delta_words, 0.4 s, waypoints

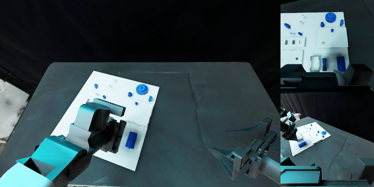R 218 369 54, -48 53 70, 83 0 56, 73. L -118 468 83, 16 88 45, 94 0 -34, 49. Camera 530, -2 86 51, 100 3 0

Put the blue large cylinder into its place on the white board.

R tipaway 0 L right 16 up 25 near 24 tipaway 1 ccw 4 tipright 1 close 1
